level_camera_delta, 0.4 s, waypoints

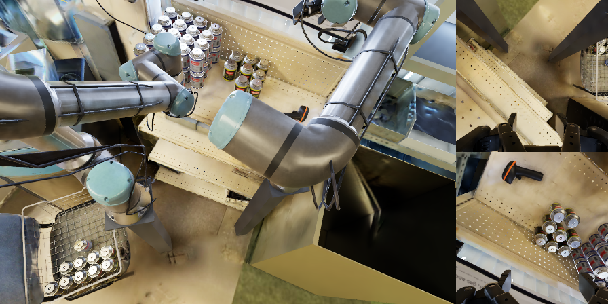R 317 452 767, -11 87 48, -98 -1 -21, 88. L -124 768 601, 0 100 0, -92 0 -39, 57. Camera 876, 10 87 48, 99 -11 0

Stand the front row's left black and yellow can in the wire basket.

L600465588500500500499
